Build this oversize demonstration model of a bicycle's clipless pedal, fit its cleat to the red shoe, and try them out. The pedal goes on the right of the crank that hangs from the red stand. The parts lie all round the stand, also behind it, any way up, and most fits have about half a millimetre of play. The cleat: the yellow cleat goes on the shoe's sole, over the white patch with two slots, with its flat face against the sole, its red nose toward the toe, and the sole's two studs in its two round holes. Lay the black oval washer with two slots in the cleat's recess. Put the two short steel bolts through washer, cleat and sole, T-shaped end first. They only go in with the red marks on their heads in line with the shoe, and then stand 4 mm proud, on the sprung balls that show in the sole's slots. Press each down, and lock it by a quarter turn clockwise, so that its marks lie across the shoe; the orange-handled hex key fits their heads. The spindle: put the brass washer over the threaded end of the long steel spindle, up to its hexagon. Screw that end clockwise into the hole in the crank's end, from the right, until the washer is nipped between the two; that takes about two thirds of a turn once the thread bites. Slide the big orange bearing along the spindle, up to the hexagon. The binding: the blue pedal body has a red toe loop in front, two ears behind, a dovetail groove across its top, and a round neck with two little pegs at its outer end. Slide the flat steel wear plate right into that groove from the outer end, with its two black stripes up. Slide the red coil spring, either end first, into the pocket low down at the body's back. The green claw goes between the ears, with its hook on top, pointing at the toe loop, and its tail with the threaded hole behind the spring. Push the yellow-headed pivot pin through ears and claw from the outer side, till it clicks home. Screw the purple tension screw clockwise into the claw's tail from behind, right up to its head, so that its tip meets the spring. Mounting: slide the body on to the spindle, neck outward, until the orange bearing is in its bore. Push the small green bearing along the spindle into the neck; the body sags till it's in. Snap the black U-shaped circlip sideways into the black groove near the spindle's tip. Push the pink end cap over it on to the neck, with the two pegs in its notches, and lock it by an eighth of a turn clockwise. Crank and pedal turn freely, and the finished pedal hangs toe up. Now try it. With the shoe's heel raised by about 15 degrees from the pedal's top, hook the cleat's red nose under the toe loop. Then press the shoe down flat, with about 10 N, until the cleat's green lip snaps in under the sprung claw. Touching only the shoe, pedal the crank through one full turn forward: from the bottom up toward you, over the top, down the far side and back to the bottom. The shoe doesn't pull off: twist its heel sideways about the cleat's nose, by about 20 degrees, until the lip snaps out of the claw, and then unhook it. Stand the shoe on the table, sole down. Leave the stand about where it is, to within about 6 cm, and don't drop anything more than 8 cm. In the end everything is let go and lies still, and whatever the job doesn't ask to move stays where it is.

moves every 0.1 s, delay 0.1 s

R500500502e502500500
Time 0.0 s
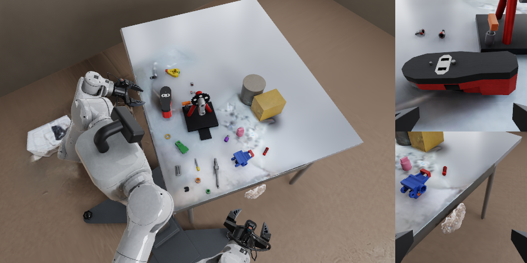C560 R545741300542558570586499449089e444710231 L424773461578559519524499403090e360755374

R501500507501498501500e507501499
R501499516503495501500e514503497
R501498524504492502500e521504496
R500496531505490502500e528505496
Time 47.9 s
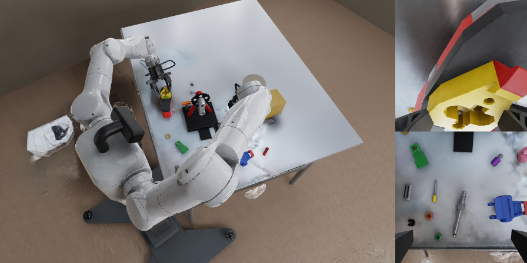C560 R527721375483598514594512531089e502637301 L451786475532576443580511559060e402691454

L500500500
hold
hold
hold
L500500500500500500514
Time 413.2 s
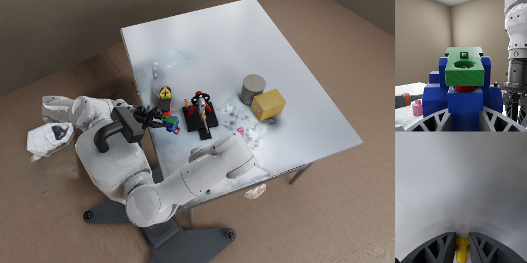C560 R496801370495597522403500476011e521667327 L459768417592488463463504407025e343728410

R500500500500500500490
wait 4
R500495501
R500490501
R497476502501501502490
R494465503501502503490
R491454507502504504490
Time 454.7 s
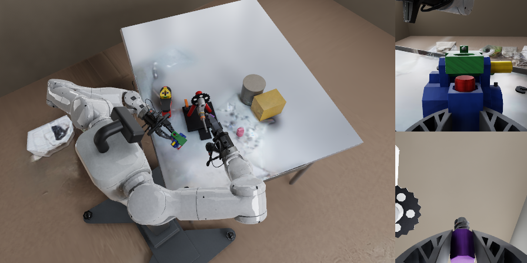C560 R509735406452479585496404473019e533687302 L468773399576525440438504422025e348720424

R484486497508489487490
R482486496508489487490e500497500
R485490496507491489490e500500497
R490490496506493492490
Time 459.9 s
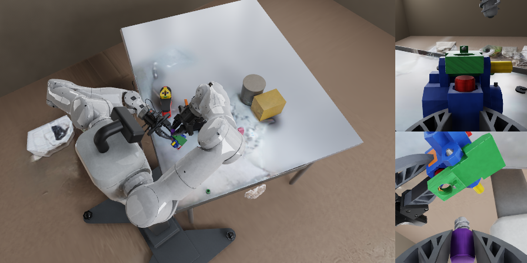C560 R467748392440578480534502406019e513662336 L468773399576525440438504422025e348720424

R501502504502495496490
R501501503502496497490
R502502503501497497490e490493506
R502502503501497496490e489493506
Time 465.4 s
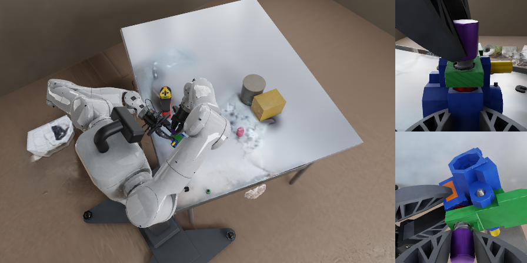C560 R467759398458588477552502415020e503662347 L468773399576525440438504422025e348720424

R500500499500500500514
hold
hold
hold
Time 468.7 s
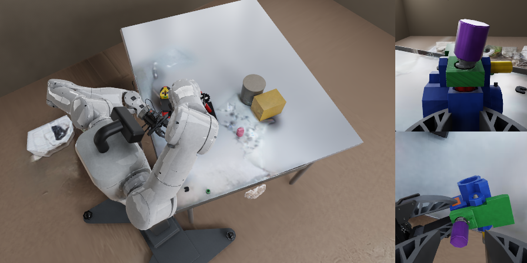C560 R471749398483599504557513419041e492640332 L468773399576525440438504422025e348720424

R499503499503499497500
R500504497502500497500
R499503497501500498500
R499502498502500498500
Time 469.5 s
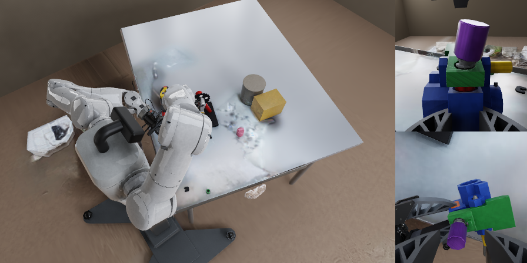C560 R470751397490599511558515420041e488637330 L468773399576525440438504422025e348720424

hold
hold
hold
R499502500500500497500
R498505501501500495500
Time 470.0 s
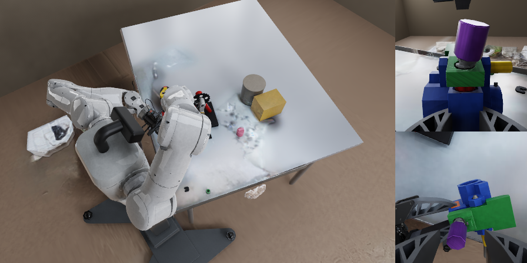C560 R470751397491599512558515420041e487636329 L468773399576525440438504422025e348720424

R496506500501500494500
R497506499500500494500
R496506499500500494500
R497506500501500495500
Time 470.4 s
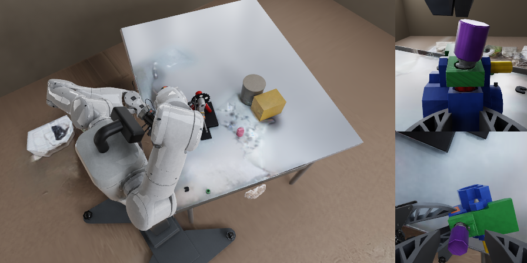C560 R469753397500599514559512420041e483636331 L468773399576525440438504422025e348720424

R497505499500500495500
R498504499500500496500
R498504499500500497500
R498504500
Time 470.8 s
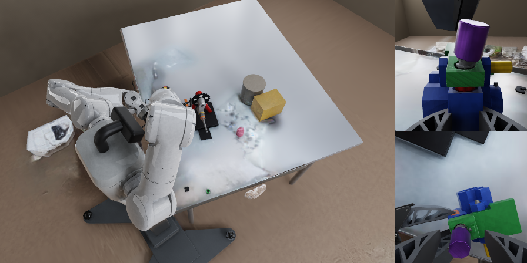C560 R468754397506599515560509420041e479635333 L468773399576525440438504422025e348720424

R498504500500500498500e505503503
R499503500500500497500e506504503
R497504499
R498504499500500498500
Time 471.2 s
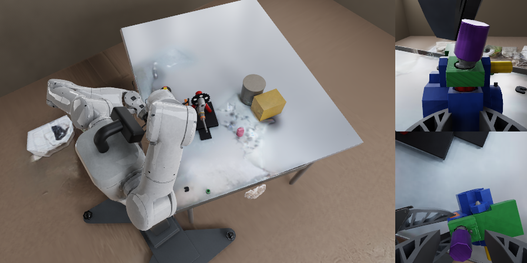C560 R468756397509598516560507420041e479636334 L468773399576525440438504422025e348720424

R499504499
R498504500500500498500
R499504500
R499504500e510505503
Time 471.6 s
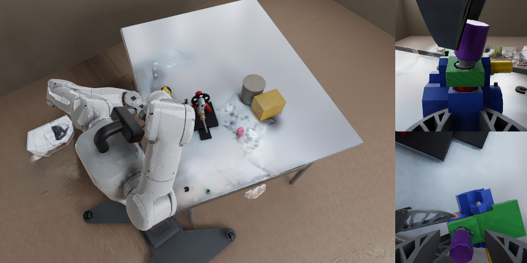C560 R468757398512598516560506420041e479637335 L468773399576525440438504422025e348720424

R500504500e513506503
R498503500
R499501500
R500500500500500499460
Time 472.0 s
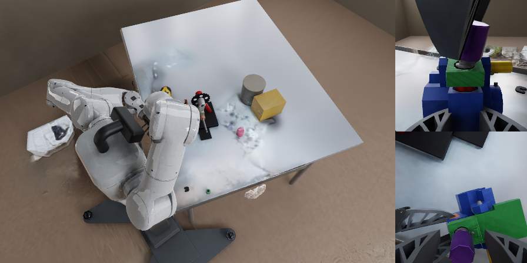C560 R467758397512598516560505420041e481638336 L468773399576525440438504422025e348720424

R500500500500500499460
R500500500500500500473
R501500499500500500481
R501501499500500500481
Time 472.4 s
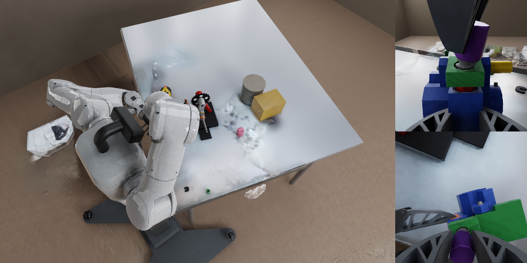C560 R467758398513598516560505420020e481638336 L468773399576525440438504422025e348720424

R500501500500500500481
R501500500
R501500500
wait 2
R502500499499500505490
R503499499498499509490
R504499499498500510490
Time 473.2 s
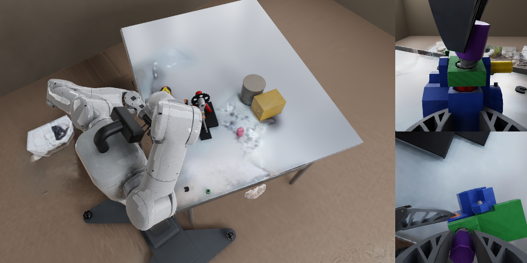C560 R468758397508598516561508421020e483638336 L468773399576525440438504422025e348720424

R502500500499501506490
R502500500499500505490
R502499499498499507490
R503499499498500509490
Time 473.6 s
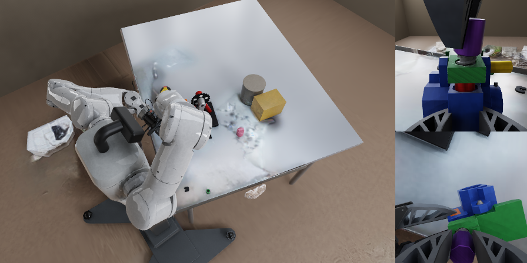C560 R468757397498599514560512421020e489640334 L468773399576525440438504422025e348720424

R503499499499500507490
R502500500498517506490
R501501500496534505490
R501501500496538505490
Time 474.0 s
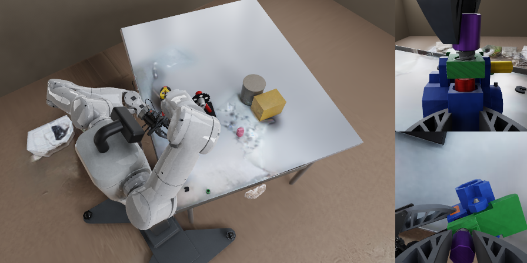C560 R469757397490599512544516412020e493641332 L468773399576525440438504422025e348720424

R500501499496538505490e493496500
R500502498496538505490e491495500
R501502499496538504490
R500501499496538505490
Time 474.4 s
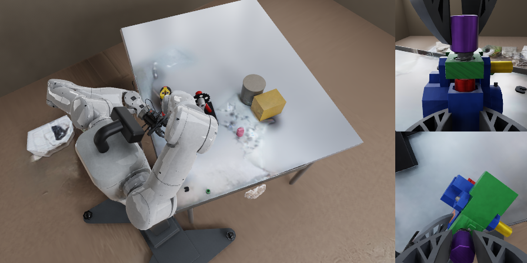C560 R469757397490599513486511402020e492640332 L468773399576525440438504422025e348720424

R499501499496538505490
R499501499496538505490e498499500
R499501499496538505490e495498501
R501501499496538504490
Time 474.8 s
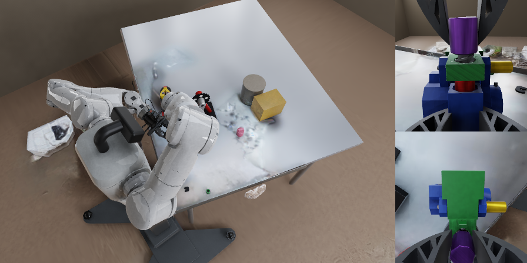C560 R469758397490599513433503426020e492640332 L468773399576525440438504422025e348720424

R500501499496537505490
R500501499496537505490
R500501500496538504490
R500501500495538504490
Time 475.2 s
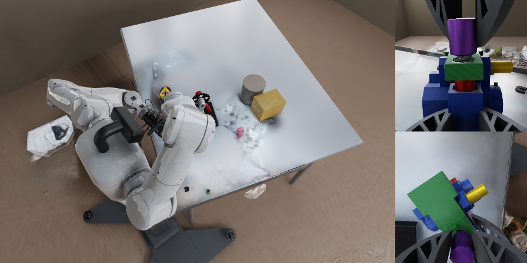C560 R469758397489599513403493475020e489639332 L468773399576525440438504422025e348720424

R500501500496538504490
R501501501496538504490
R501501501496537504490
R501501501497537504490e494499502
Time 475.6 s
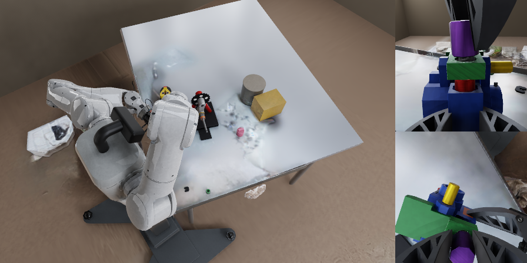C560 R469758397489599512407486533020e481636334 L468773399576525440438504422025e348720424

R501501501497538505490e503501500
R500501499497538507490
R500501499497538507490
R501500499496538507490
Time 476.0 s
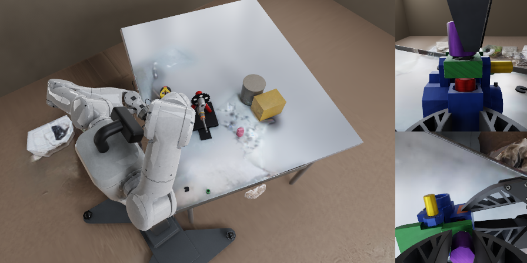C560 R469758397488598514441482579020e480636334 L468773400576525440438504422025e348720424

R501500499496538508490e517504497
R501501500497538508490e521505496
R500501500496538508490
R500501499496530507490
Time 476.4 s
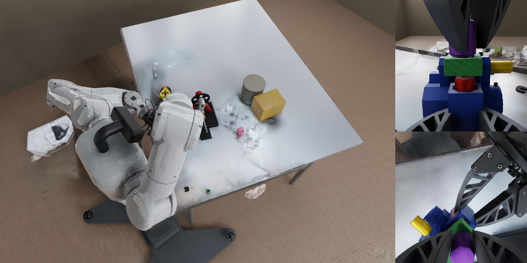C560 R469758397486598516489482598020e483637333 L468773400576525441438504422025e348720424

R500500499497522505490
R501500500498520504490
R500501500498520505490
R500501499497520505490
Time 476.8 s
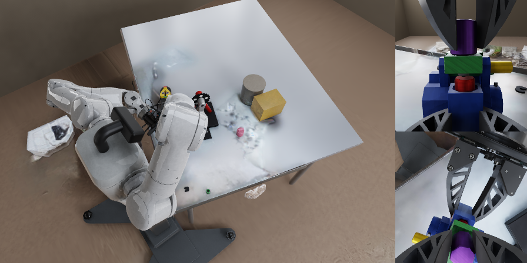C560 R469758397484597517532488594020e486638333 L468773399576525440438504422025e348720424

R500501499496521504490
R500501500496521503490
R500501500497520503490
R500501500497520504490e507503499
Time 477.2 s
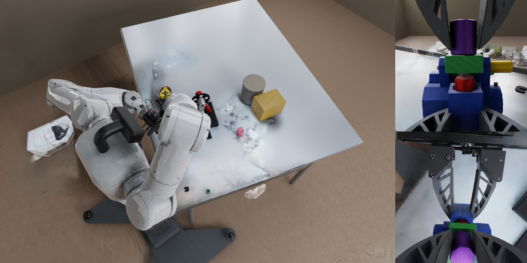C560 R469758397484597518560495580020e488638332 L468773399576525440438504422025e348720424

R500501499496520504490
R500501499496520504490
R500501499496520504490
R500500500500500500490
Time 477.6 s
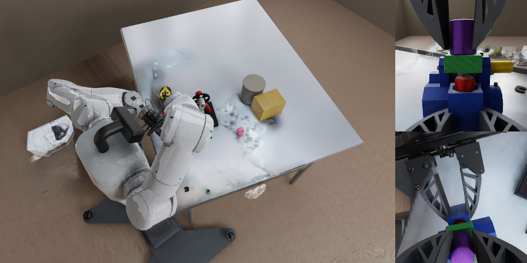C560 R469758397484597518581503558019e489639332 L468773399576525440438504422025e348720424

R500500500500500500490
R500500500499506501490
hold
hold
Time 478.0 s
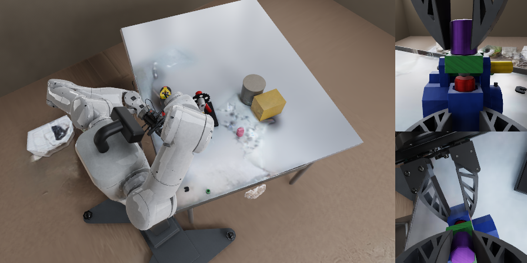C560 R469758397484597518583504555019e490639332 L468773399576525440438504422025e348720424

hold
R500501500500500500522
R500501500500500500522
R500500500500500500517
hold
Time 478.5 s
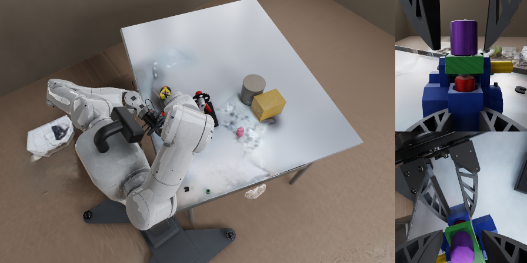C560 R469758397484597518583504555038e490639332 L468773399576525440438504422025e348720424

hold
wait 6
R500496499
R501492498
R502483497
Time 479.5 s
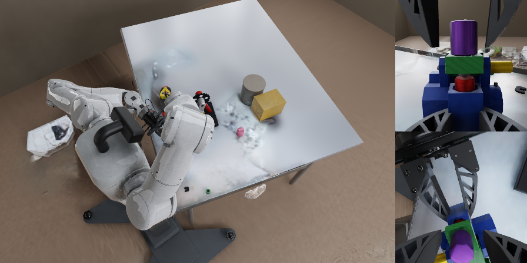C560 R469758397484597518583504555039e490639332 L468773399576525440438504422025e348720424

R504477496
R504474497
R504475496
R503481497
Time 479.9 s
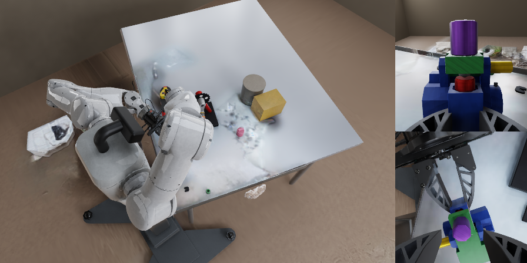C560 R471748395484597517583504555039e489635325 L468773399576525440438504422025e348720424

R502487498
R501494499
R500498500
hold
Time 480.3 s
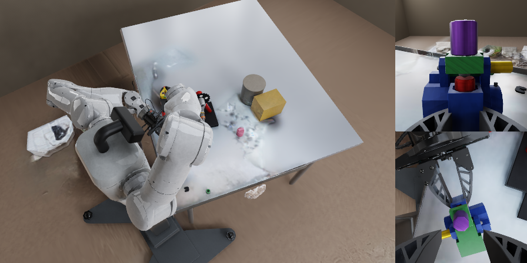C560 R472744395484597518583504555039e488634321 L468773399576525440438504422025e348720425

hold
R504497496 L502497503500499502490
R508495492 L504494505499499504490
R510495491499500500500 L504492505499499504490
R510495490 L504493504500499503490
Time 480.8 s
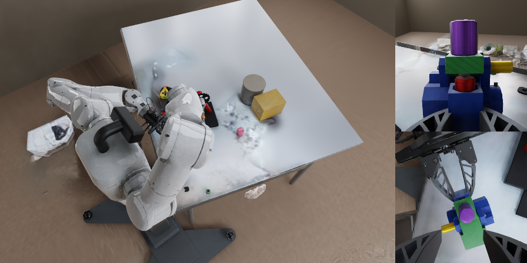C560 R474742393484597517583504555039e489633319 L469772401576528441439501421025e348719426

R510495491 L504493503499500503490
R510495490499499500500 L504493503499500504490
R510495490 L505491504500500504490
R511495491 L506491504500499504490
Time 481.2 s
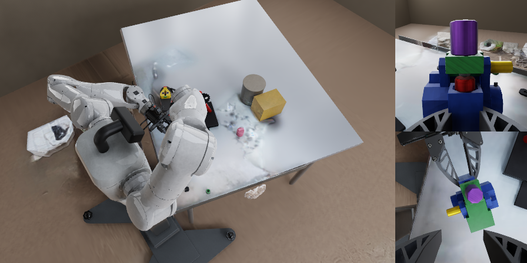C560 R478740389483597516583505556039e490633315 L470769403575532442440496420025e349717428

R511495490 L505492503499499504490
R510495490499500499500 L505491503499500503490
R506497494 L504494502
R507497494 L504494500500500502490
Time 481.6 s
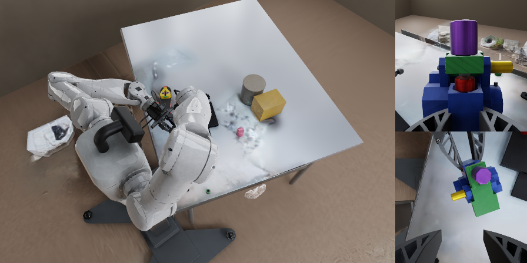C560 R482738385484598515582505556039e491632310 L472766405574535443441492419025e350715430

R509496491 L505493498499500504490
R510495490499499500500 L507491498500500504490
R510495490 L507492498500500504490
R510495492 L507492498499500504490
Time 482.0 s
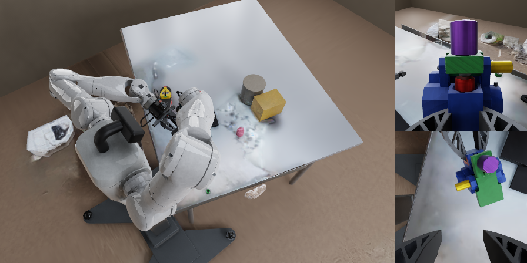C560 R485737382484598514582505557039e492632307 L474764405572539443443488419025e352713432

R510494491 L507492498499500504490
R510495491 L506492498500500503490
R510495491499499500500 L506492498500500503490
R510495491 L507494495500500504490
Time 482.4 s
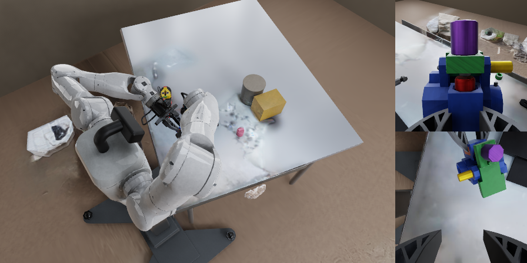C560 R489735378484598513582505558039e492632302 L477761404570543443444483419025e355710436

R510494492 L509495493500500504490
R510494492 L509495492500500504490
R510495491500500500500 L509494493501500503490
R510495491499499500500 L511491493501500502490
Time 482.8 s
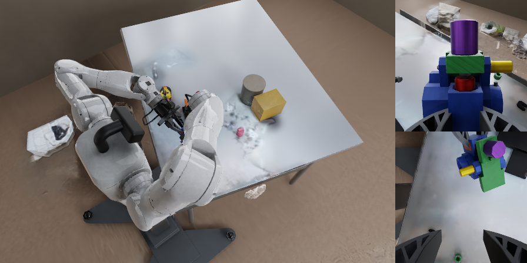C560 R494732374484598512581506558039e493632299 L480761402567548444447479418025e358709439

R510495491 L511492493500499502490
R511494492 L512492493500499502490
R510494491 L511493492500499503490
R510494492500500499500 L512494492500499502490
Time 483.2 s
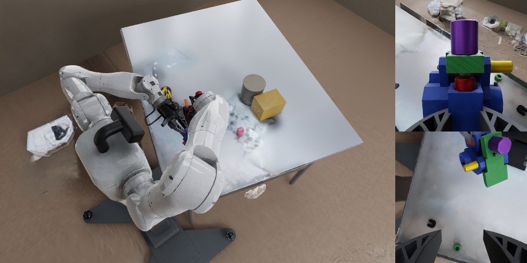C560 R497731371484598511581507559039e493632296 L483760400566552445449477417025e361715439

R510495491 L512495492500499501490
R510495491499499500500 L512497492501498502490
R510494491 L512498491501498502490
R511494492 L512497491500499501490
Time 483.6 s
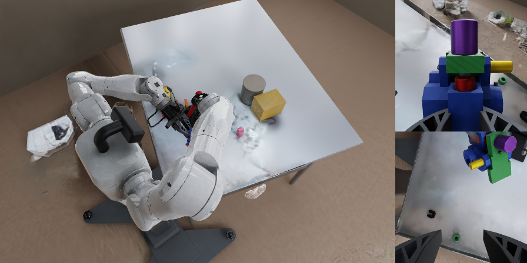C560 R501728366485598509580507559039e493632292 L488759397565556448454475415025e366724438

R511494492 L511497491501499502490
R511495492500499500500 L512498492501498502490e516506505
R511494492 L512497491500498502490e516503507
R510494491499500499500 L511499494502498503490
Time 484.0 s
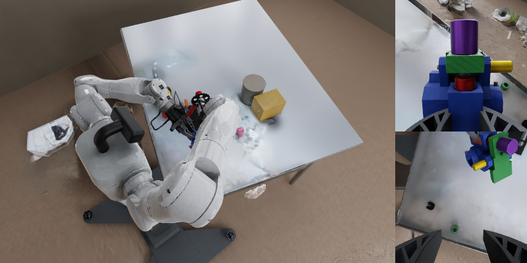C560 R506726363485598509580507560039e492633289 L492760394564559451458474413025e372730439

R510494491 L512497495502498502490
R511495491 L513497494501498502490e518505504
R511495491 L512498494500498502490e519501506
R510494491500499500500 L512499496501498503490
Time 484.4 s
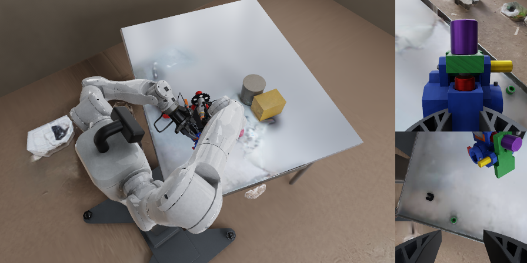C560 R510724359485599508580507560039e492633286 L496760393563564455462474411025e379733440

R510494492 L512499496501497503490
R511494492499500500500 L513498494501497502490e520496508
R508496494 L508499496e513489510
R506497496 L510498499502498502490
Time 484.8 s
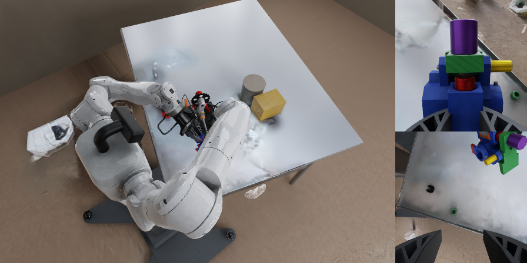C560 R514722355485599506579508560039e492633284 L501760391561567458467474409025e387734441

R506497495 L513498499502496505490
R507497495 L516496494501496504490e529493508
R506497495500499500500 L516495496503496504490
R506496495 L515496497503496504490
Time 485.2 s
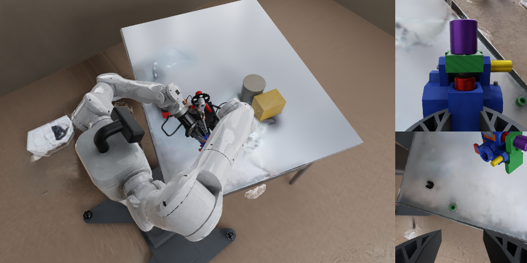C560 R516721353485599506579508561039e492633283 L505761391559572464475474407025e396732444

R504497497 L516496495502495504490e529488506
R502499499 L515499495503492505490e531481508
L515499498505492505490
L510497497503496503490
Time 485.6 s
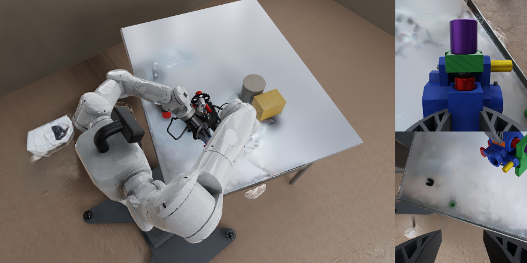C560 R517720352485599506579508561039e492634283 L511761390556578473487476404025e407728446

L506502499504494503490e519486503
L504508503506489505490e523486502
L503506502506493504490
L501503501504495502490
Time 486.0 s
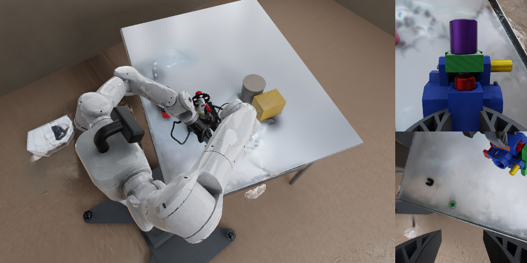C560 R517720352485599506579508561039e492634282 L513763390553583485500482402025e416724446

L498505503504494503490
L496506502504495503490
Re496497503 L498505502504496503490
Re495497504 L498505502503496502490
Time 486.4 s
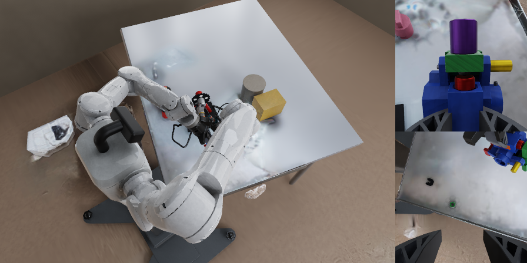C560 R517720352485599506579508561039e491634283 L512765392550586494509488401025e420724446

L498503502502497501490
L497503502502497502490
L497503502502497502490
L498502502502498501490
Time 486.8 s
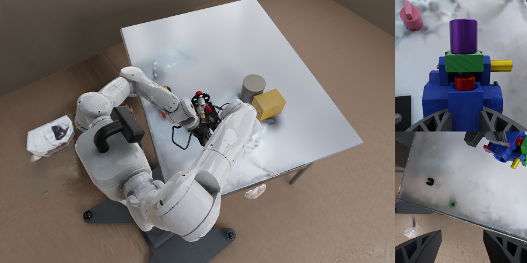C560 R517720352485599506579508561039e490633283 L511767393548588499514491401025e421724445

L498503502502498501490e504493502
L498502501502498501490e504492502
L498501502
L499501502502499501490
